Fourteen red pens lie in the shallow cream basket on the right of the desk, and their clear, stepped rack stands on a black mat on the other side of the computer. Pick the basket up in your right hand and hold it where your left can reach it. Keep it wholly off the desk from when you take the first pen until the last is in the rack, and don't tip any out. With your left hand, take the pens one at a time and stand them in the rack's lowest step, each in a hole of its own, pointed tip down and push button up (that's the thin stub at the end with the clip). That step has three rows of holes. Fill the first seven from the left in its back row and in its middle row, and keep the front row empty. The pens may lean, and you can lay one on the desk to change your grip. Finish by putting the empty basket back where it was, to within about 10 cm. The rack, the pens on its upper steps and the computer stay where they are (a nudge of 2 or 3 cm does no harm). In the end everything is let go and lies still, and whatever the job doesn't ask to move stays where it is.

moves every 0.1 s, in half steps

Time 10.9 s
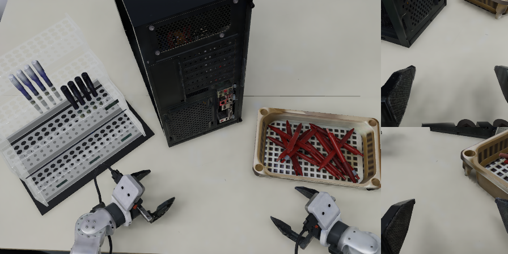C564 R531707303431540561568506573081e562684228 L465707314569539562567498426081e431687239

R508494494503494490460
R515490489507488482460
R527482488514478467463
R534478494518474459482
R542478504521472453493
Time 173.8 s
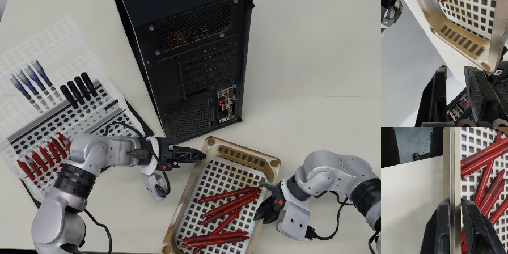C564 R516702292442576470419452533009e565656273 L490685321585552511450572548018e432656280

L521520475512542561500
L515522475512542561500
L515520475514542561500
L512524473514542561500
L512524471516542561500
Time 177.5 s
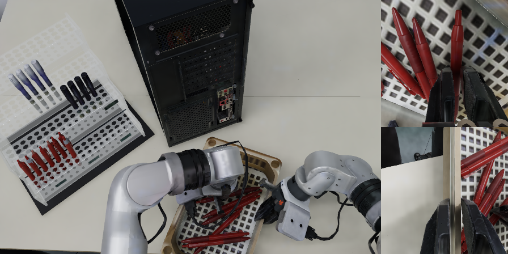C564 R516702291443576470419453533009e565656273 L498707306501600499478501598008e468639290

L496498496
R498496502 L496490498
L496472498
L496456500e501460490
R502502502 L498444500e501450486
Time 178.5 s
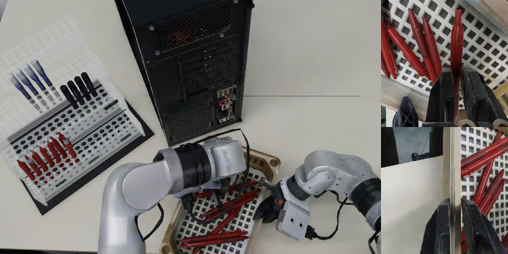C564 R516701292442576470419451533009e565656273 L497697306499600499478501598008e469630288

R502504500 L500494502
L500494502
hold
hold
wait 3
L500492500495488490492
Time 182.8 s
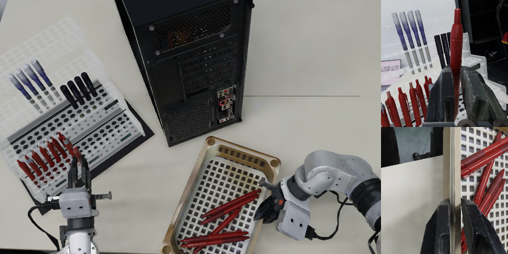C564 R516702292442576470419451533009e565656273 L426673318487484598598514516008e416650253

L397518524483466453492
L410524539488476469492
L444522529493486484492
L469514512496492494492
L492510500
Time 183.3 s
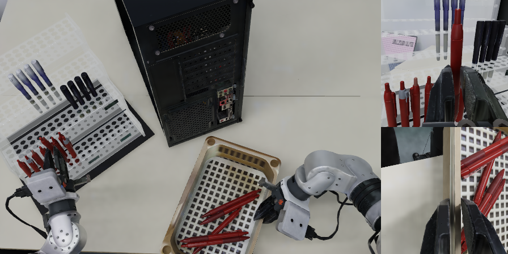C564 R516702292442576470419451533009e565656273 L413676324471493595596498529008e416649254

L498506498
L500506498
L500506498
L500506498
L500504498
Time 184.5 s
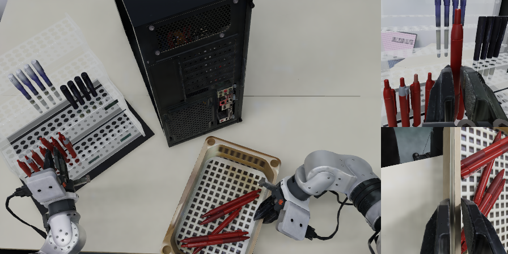C564 R516702292442576470419451533009e565656273 L413677324471496596596497529008e416650254

L491502511
L491502511
L493504510
L494502508
L496504504
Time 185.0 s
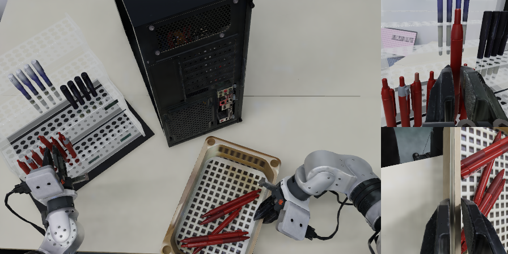C564 R516702292442576470419451533009e565656273 L411679326471496596596497529008e416651255

L498508504
L498510502
L496510502
L498512500
L498512500
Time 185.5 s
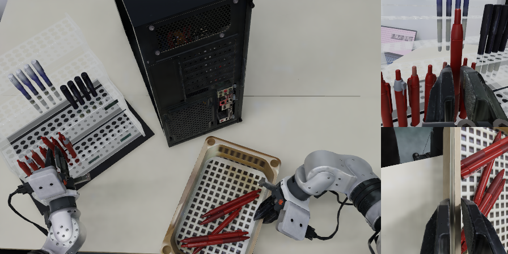C564 R516702292442576470419451533009e565656273 L411682327471496596596497529008e416654256

L498512500
L498514500
L498514500
L498514500498500500492
L498514502496500502492
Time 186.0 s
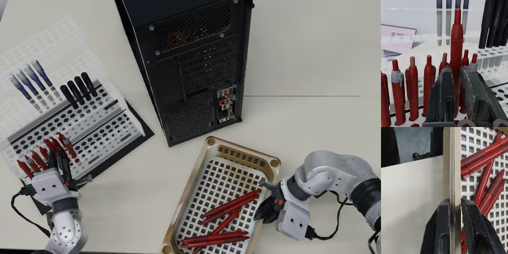C564 R516702292442576470419451533009e565656273 L411684327471496596596497529008e417656257

L498514502
L498516504492500502492
L500518504492500502492
L500518504490500503492
L500516504492500502492
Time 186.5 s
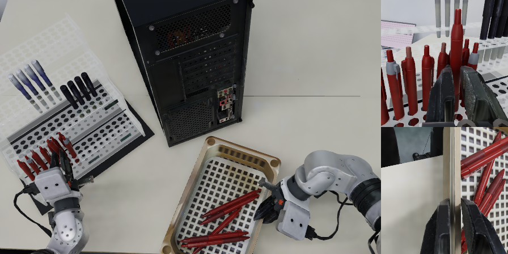C564 R516702292442576470419451533009e565656273 L411688328471500596596499529008e417657257

L500516504492502502492
L500514504492502502493
L500516504492500502492
L500516504492500502492
L500514504492500502492
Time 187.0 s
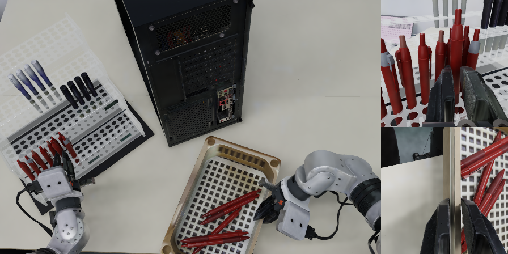C564 R516702292442576470419451533009e565656273 L412691328472505596596502528008e417658258

L500516502
L500516502
L500512502
L498508500
hold
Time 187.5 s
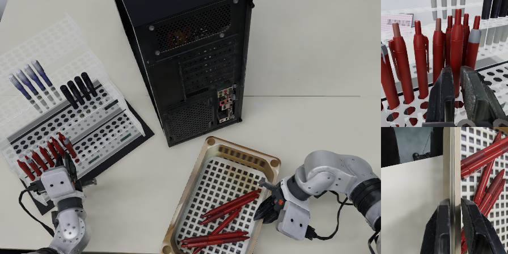C564 R516702292442576470419451533009e565656273 L412694329472507596596503528008e418659258

hold
hold
hold
L500500500500500500514
L500500500500500500510
L500500500500500500506
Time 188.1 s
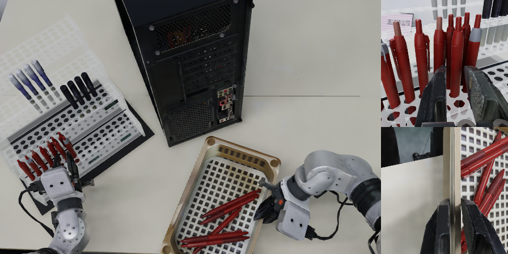C564 R516702292442576470419451533009e565656273 L412694328472507596596503528018e418659258

hold
hold
hold
L519494475500508506500
L537488448501518512500
L567484448501540524500
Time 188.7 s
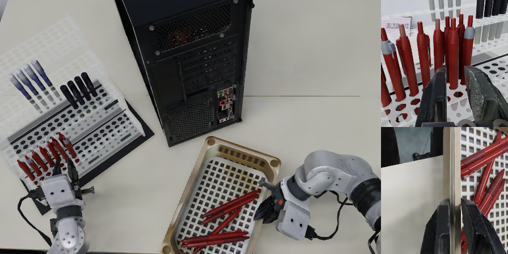C564 R516702292442576470419451533009e565656273 L414693324477506597597508523017e417657256

L584484465502556530500
L591486477500566536500
L589492479500568538500
L585494477502568540500
L583492479504568542500
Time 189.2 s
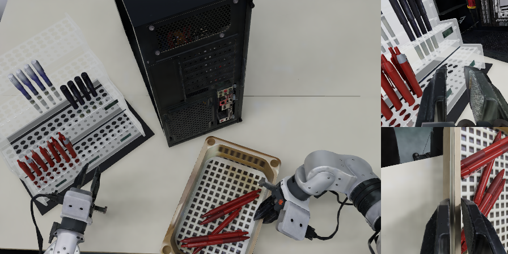C564 R516702292442576470419451533009e565656273 L433689319524503597591533477017e416653254

L577490477506566542500
L573490476508566542500
L569492474510566541500
L567490474513564543500
L561492474515562543500
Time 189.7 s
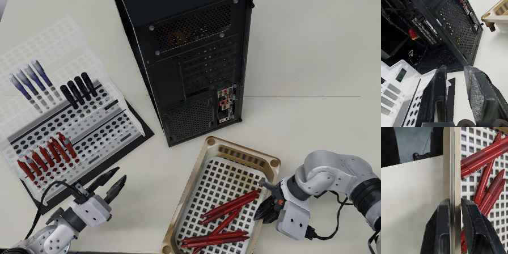C564 R516702292442576470419451533009e565656273 L449687314566511574555560442017e416650256

L559494475515562543500
L556496473517562543500
L556496471516562541500
L554498469518562541500
L552498471518562541500
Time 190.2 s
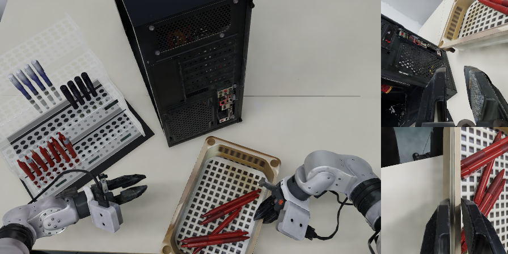C564 R516702292442576470419451533009e565656273 L462685308588528538502578438017e417648259

L550500469520562539500e507506522
L548500469522562539500e509508523
L548494471526562537500
L547490473530562536500
L544494471528562534500
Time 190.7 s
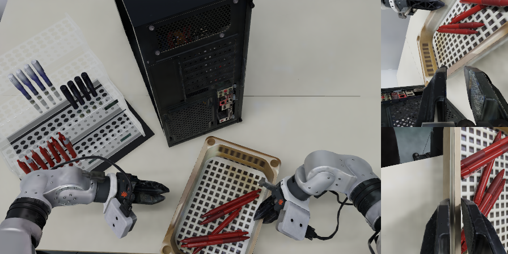C564 R516702292442576470419451533009e565656273 L471686302587549505457580459017e420649265

L542498469528562534500
L540498470528562534500
L538500468528562532500
L536502468528562532500
L532506468528562532500
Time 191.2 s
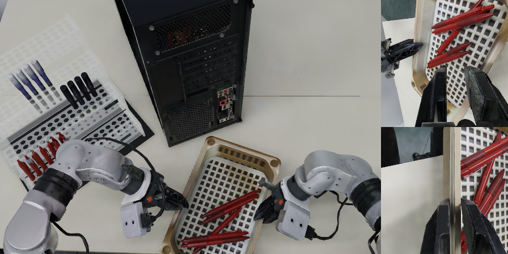C564 R516702292442576470419451533009e565656273 L480686294564574479426567510017e427646276

L530506470528562532500
L528508470528562532500
L526510472528564532500
L524512473528564530500
L523514475528564530500
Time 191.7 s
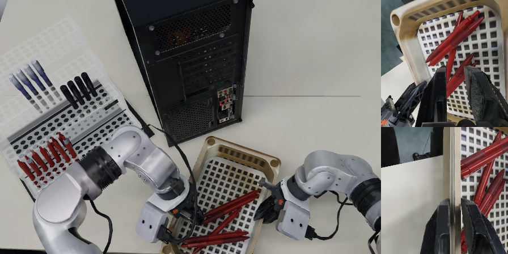C564 R516702292442576470419451533009e565656273 L487688288530591473430541559017e439642285

L523516475528562530500
L521518477528564530500
L521520477528564528500
L519520479526564527500
L519520479526562527500
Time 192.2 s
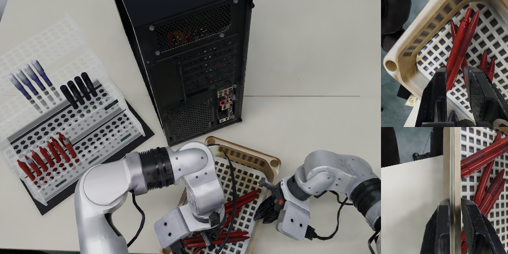C564 R516702292442576470419451533009e565656273 L492693282498599485463513592017e456638290

L513516485523554523500
L509512489521544517500
L506506496513524509500
L504502498506512504500
hold
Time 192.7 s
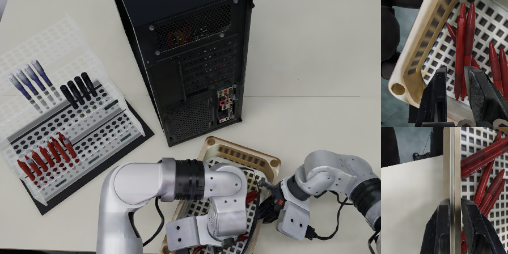C564 R516702292442576470419451533009e565656273 L493695280486599496486502599017e466637290

hold
hold
hold
hold
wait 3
L502516502500498498500
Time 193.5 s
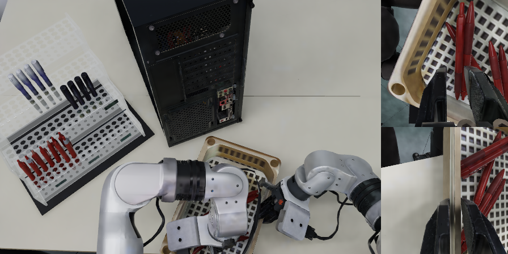C564 R516702292442576470419451533009e565656273 L493695280486599497487501599017e466638290

L504532504502498498500
L502534504
L502526504
L500522502
L500522500
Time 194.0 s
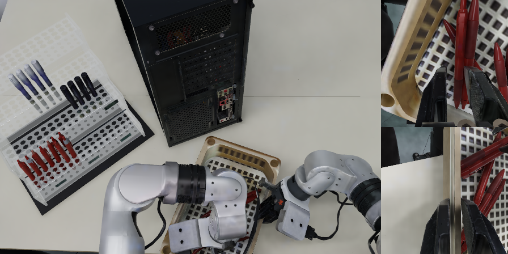C564 R516702292442576470419451533009e565656273 L494701280487599498486500599017e466643291

L498518500
L498512500
L500508492
L501506486e504488498
L501504480e506484498
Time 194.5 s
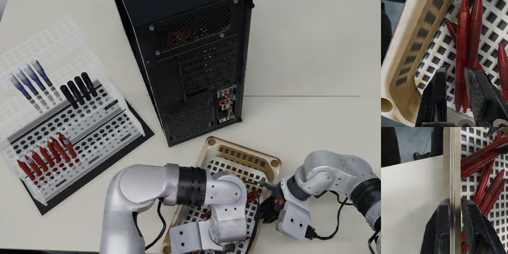C564 R516702292443576470419452533009e565656273 L494703280488599499486499599017e466643291

L501504478
L499496482
L497486486
L498466504
L501454516
